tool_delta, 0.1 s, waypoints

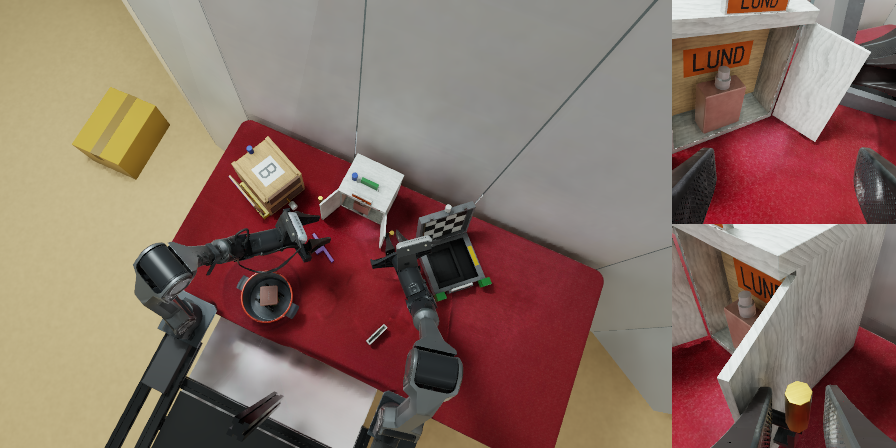R 143 1168 298, -24 42 88, 96 0 26, 24. L -55 1134 309, 88 36 30, 41 -26 -88, 69. Camera 1290, -1 96 27, 100 1 0

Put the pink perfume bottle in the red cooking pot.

R499501488500500500499 L502504490511519498501
